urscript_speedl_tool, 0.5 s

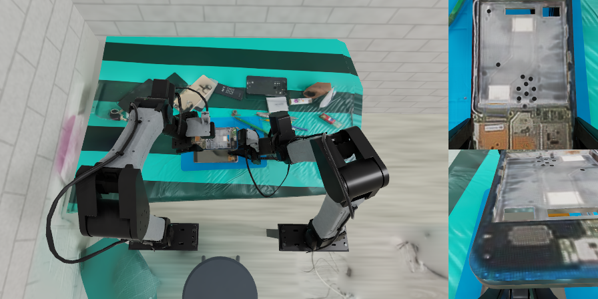R 31 789 243, -93 36 -2, -1 2 100, 15. L -74 729 266, 52 86 5, 2 4 -100, 73. Camera 824, 1 95 30, 100 -1 0

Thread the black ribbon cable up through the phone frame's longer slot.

speedl(in_tool([0.001, 0.000, 0.000, 0.00, 0.00, -0.01]), a=5) # right
rq_move(223) # right
speedl(in_tool([-0.004, 0.002, 0.001, -0.01, 0.00, 0.00]), a=5) # left
rq_move(99) # left
